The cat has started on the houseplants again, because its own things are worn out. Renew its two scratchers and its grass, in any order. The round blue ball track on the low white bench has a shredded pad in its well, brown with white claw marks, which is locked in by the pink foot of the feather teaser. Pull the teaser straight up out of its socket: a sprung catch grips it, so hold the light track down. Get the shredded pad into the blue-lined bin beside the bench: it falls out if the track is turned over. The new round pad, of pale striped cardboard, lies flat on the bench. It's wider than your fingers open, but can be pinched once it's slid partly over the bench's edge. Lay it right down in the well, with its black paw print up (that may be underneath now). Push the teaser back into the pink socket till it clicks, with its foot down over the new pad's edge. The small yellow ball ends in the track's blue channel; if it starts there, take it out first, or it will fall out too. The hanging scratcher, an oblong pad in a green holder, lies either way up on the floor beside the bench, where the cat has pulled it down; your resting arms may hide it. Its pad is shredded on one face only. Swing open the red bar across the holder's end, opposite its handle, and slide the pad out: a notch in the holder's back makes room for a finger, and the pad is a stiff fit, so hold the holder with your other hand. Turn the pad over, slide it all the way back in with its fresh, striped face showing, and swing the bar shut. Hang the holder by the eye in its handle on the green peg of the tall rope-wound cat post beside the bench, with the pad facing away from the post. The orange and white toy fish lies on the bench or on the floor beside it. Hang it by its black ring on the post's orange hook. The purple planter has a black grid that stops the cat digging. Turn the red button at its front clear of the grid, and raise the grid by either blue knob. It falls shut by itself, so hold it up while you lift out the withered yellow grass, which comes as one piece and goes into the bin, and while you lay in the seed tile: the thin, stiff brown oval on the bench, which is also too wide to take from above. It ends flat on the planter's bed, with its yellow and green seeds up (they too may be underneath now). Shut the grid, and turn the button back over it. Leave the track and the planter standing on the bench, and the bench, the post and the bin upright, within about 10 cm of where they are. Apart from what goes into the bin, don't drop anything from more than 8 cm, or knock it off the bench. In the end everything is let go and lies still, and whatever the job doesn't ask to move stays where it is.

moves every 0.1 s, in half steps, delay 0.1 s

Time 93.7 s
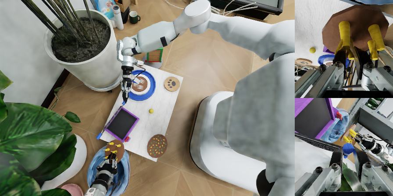C572 R468665296493536407551421466017e557605379 L456675231503583555400502503012e532586152

L478504453e503510499
L478510453499498502490e502512501
L476516446503500503490
L470520431
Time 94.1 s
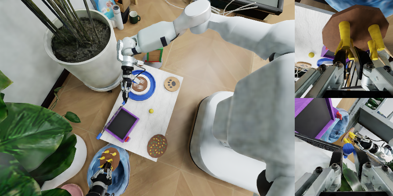C572 R468665296493536407551421466017e557605379 L451676220502583555400500503012e532588152

L479514453
L486522458500500500490
L492532453
L493536445
